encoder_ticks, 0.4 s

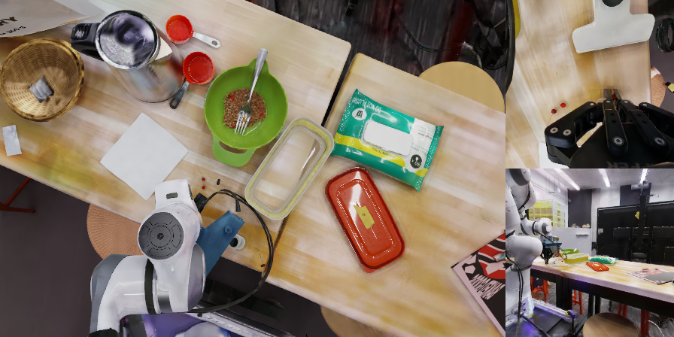R joints 20 -24 2 -159 2 136 -53, 339 143 15, 1 1 -100, -96 27 -1, 7. Camera 456 36 991, 4 1 -100, 34 -94 0
2281,1772,2074,237,2069,3592,1441,7

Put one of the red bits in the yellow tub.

2243,1751,2021,382,2040,3418,1374,0
